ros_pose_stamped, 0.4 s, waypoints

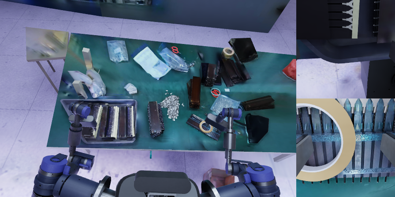R 526 -461 36, 10 -6 -99, -53 -85 0, 70. L 421 463 154, 1 -2 -100, -2 -100 2, 90. Camera -99 46 1339, 56 1 -83, 4 -100 2
right_pose: {position: {x: 0.5257, y: -0.4610, z: 0.0363}, orientation: {x: 0.960, y: -0.274, z: 0.054, w: 0.015}}
right_gripper: {position: 0.0698}
left_pose: {position: {x: 0.4209, y: 0.4628, z: 0.1537}, orientation: {x: 1.000, y: -0.011, z: 0.007, w: 0.010}}
left_gripper: {position: 0.0898}

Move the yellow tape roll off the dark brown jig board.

right_pose: {position: {x: 0.5255, y: -0.4611, z: 0.0248}, orientation: {x: 0.960, y: -0.274, z: 0.054, w: 0.015}}
right_gripper: {position: 0.0539}
left_pose: {position: {x: 0.4209, y: 0.4629, z: 0.1537}, orientation: {x: 1.000, y: -0.011, z: 0.007, w: 0.011}}
